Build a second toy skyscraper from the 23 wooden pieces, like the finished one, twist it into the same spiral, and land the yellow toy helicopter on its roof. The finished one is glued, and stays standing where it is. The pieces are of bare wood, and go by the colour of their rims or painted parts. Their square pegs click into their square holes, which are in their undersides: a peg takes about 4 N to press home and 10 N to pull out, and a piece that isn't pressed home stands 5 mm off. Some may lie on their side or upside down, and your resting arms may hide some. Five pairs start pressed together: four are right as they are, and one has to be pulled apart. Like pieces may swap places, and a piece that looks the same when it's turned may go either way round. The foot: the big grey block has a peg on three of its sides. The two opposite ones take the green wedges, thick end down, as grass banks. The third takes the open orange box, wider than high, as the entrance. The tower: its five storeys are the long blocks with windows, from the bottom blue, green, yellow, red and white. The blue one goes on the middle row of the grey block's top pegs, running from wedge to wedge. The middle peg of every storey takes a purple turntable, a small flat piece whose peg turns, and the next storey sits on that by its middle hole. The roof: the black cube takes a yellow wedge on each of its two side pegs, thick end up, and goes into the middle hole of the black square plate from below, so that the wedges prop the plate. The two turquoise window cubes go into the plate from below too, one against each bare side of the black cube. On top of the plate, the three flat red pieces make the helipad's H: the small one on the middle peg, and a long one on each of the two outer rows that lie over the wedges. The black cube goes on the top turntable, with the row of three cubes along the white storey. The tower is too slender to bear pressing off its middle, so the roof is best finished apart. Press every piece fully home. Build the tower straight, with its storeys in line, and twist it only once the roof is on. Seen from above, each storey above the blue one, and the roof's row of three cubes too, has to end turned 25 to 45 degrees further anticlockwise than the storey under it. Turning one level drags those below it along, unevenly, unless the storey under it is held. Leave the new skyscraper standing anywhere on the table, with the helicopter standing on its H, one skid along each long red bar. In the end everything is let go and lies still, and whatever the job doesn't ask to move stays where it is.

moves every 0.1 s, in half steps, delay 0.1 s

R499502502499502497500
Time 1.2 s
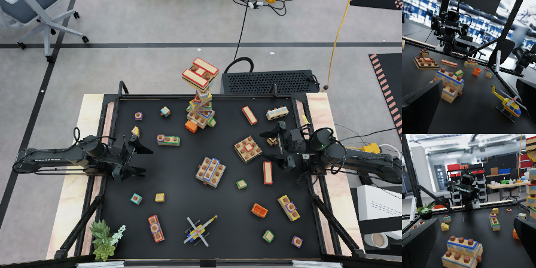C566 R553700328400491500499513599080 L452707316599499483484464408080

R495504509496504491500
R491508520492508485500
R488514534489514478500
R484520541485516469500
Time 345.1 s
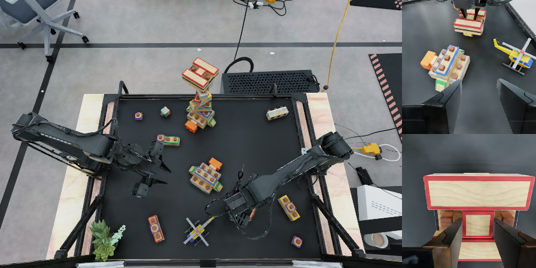C566 R542739282499600499550502586031 L470705300573565480474500404039

R501512503
R502512501
R504508502
R504504502
R502502501
R502500501
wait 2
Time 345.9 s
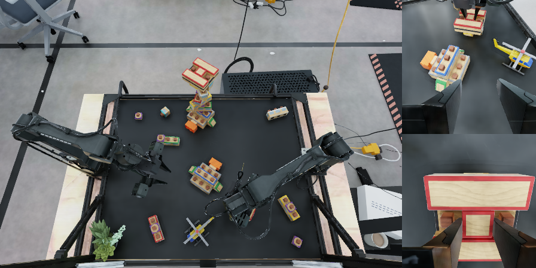C566 R542739282499600499550501586031 L470705300573565480474500404039

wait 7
R516468509
R532432517
R543404521
R545398522
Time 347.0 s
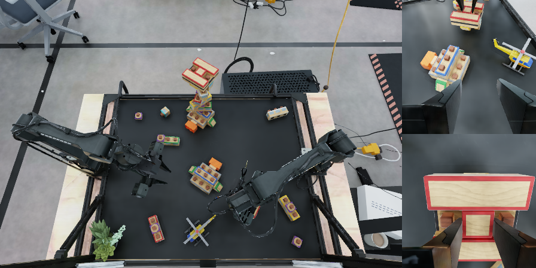C566 R547729285500600500550500586031 L470705300573565480474500404039

R544396524
R546398525
R528438515
R510476503
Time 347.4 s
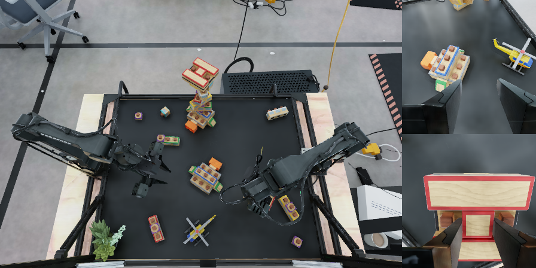C566 R555710289500600499551500586031 L470705300573565480474500404039

hold
hold
hold
R495500504502496501490
R479504509508490507490
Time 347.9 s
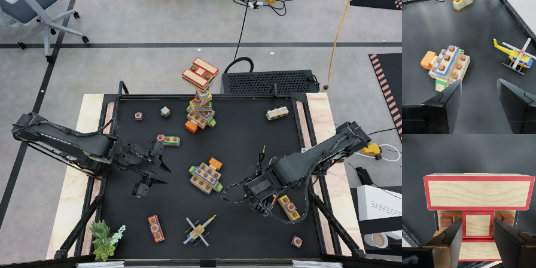C566 R554711289500600499550501586031 L470705300573565480474500404039

R460510519517482514490
R439512528526474519490
R425512537534466521490
R415508543540462522490
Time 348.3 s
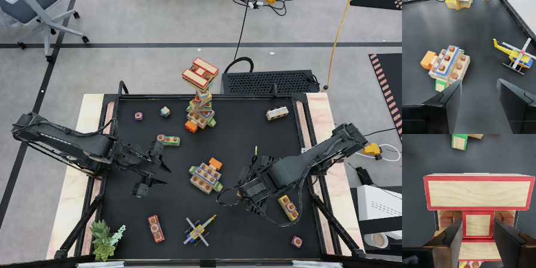C566 R542714295485597517531488594031 L470705300573565480474500404039

R411504547547462523490
R410498549552462522490
R412492548555464516490
R421490545555468512490
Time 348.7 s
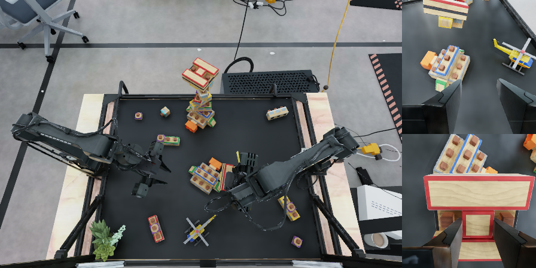C566 R526714303467586539511462592031 L470705300573565480474500404039

R430484544554474509490
R441482536549480506490
R456484531542486502490
R467486523531490501490
